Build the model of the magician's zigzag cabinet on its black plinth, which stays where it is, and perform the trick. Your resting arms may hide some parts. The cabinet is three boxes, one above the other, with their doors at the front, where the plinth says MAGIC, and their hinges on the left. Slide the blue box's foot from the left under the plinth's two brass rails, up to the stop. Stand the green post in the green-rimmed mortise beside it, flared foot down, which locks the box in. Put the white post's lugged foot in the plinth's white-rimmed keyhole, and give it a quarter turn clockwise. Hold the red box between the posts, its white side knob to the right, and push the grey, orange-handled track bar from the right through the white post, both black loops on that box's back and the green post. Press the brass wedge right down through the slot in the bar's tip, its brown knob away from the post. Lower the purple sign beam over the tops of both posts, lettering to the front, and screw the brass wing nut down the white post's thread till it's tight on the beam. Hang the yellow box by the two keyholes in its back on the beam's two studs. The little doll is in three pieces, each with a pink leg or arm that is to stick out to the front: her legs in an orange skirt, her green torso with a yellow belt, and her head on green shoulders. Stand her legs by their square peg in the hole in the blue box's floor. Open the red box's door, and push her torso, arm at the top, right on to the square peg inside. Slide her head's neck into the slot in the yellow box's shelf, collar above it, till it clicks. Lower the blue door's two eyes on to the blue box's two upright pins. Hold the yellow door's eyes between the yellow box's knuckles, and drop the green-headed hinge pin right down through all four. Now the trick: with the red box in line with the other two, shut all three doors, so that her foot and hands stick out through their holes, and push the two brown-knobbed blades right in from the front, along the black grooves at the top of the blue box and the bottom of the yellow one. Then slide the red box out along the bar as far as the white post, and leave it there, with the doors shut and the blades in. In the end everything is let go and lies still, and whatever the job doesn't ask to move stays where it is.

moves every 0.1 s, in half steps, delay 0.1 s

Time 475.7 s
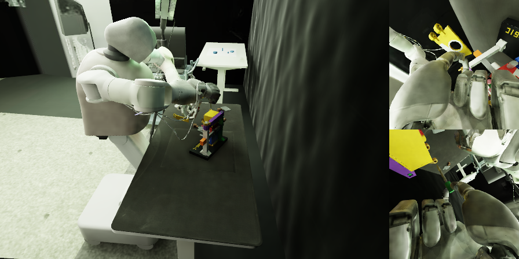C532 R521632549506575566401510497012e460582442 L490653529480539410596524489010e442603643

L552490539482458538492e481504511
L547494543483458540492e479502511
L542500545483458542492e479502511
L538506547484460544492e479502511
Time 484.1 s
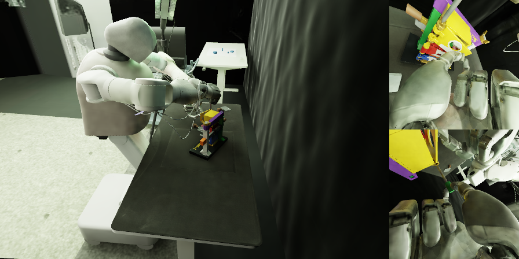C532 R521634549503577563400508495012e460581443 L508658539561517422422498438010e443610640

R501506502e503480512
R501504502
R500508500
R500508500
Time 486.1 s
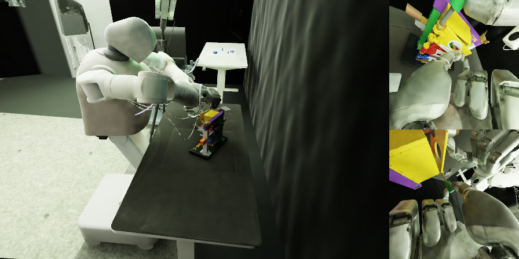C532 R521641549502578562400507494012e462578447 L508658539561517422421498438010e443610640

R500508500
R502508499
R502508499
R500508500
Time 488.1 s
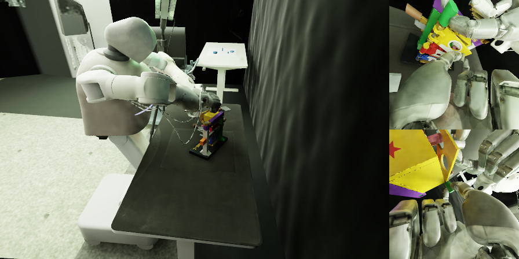C532 R521647549502578562400507494012e463580449 L508658539561517422421498438010e443610640

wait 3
R500500500504498500491
R500500500508498503491
R500502500
R500506500
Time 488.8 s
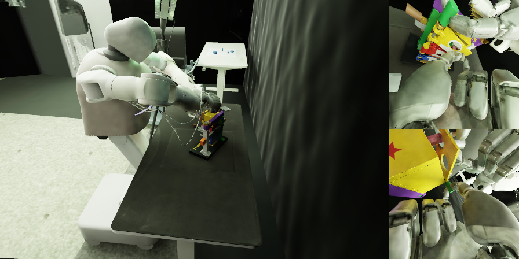C532 R521647549501577564400506494012e463581448 L508658539561517422422498438010e443610640

R500508500
R498506501
hold
hold
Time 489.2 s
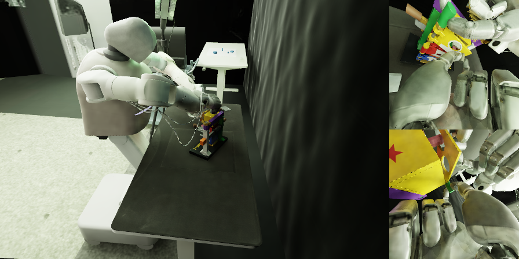C532 R521648549500576565400506493012e463581448 L508658539561517422422498438010e443610640

hold
hold
R499500498500500500522
R499500498500500500522
R500500500500500500516
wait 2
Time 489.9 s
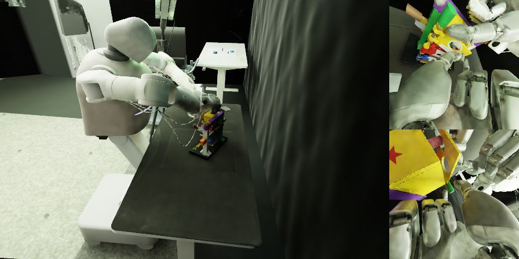C532 R521648549500576565400506493029e463581448 L508658539561517422422498438010e443610640

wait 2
R501470487
R499438472
R502458480
R502492495
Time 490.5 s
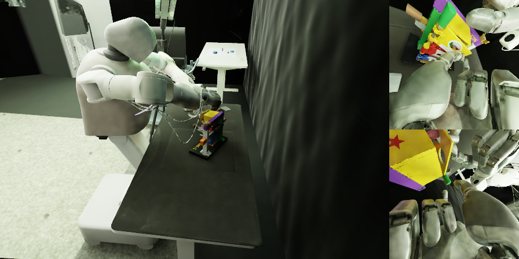C532 R521641546500576565400506493029e461578445 L508658539561517422422498438010e443610640

hold
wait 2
L501500497497496499492
L503500497498492501492
L505500496500490500492
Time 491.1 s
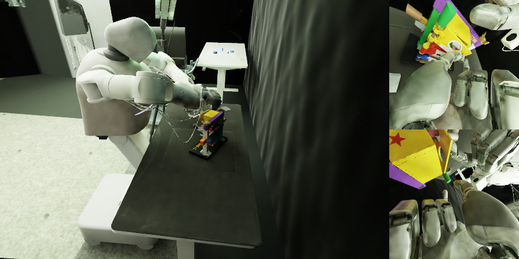C532 R521640546500576565400506493029e461577444 L508658538562516423423497437010e442610640

L505500496500490500492
L505500496498490501492
L503500497498492501492
L503500497500492500492
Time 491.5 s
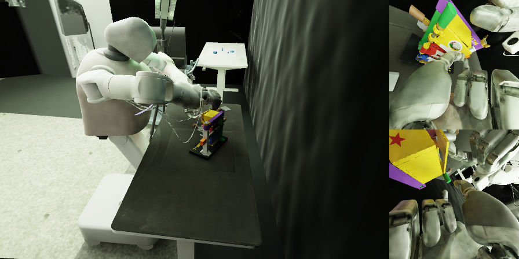C532 R521640546500576565400506493029e461577444 L509658538567516428427497432010e442611640

L505500496499490498492
L505500496500490500492
L505500496500490500492
L505500496498488501492
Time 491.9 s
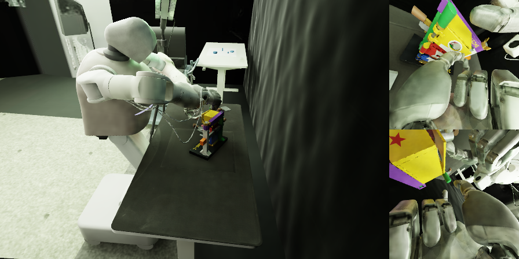C532 R521640546500576565400506493029e461577444 L509658537572516432432497427010e441612641

L505502496498488501492
L507502495500490500492
L507500495500490500492
L505500496500488500492
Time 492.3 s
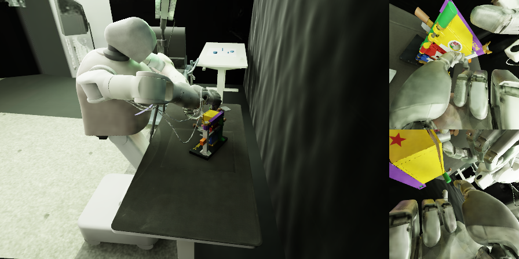C532 R521640546500576565400506493029e461577444 L510658536577516438437497422010e440612640

L505500496500488500492
L503500497498494501492
hold
hold
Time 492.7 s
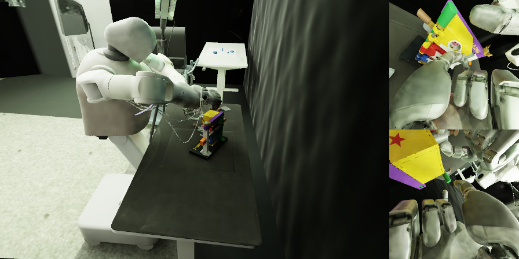C532 R521640546500576565400506493029e461577444 L511658535580516442442496419010e440613640

hold
L500500500500498500521
L500500500500500500521
L501500502500500500514
hold
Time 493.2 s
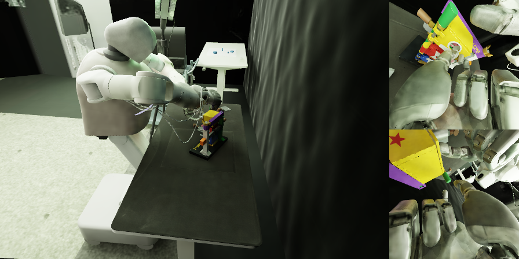C532 R521640546500576565400506493029e461577444 L511658535580516442442496419024e440613640

hold
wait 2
L479480516
L457460532
L473476523
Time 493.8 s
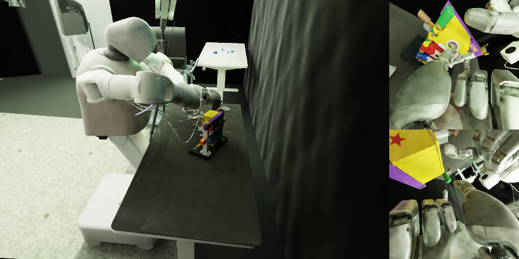C532 R521640546500576565400506493029e461577444 L508655537580516442442496419025e438611642

L494496507
hold
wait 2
L501528523505500507500e495496504
L497598584520498522500e482486514
